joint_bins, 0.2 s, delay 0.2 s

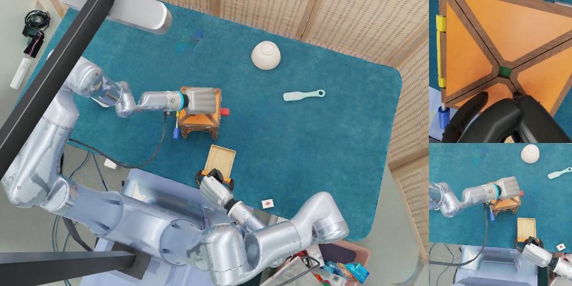R joints 36 -82 -25 -100 -110 73 -89, 226 -123 123, 49 12 -87, -8 99 9, 94, tips -29 69 140, -40 148 148, -39 76 93, -50 75 74, -64 75 60. L joints -114 -76 28 -101 41 43 20, 399 -1 171, -14 5 -99, 47 -87 -11, 27, tips 11 94 121, 34 114 148, 30 72 85, 43 78 70, 57 75 56. Camera 7 -193 1224, 28 10 -95, 34 -94 0

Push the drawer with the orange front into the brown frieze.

138 127 133 123 134 119 125 121 128 128 128 128 128 128 128 128 128 128 128 128 128 128 128 128 128 128 128 128 128 128 78 128 128 128 128 128 128 128 128 128 128 128 128 128 128 128
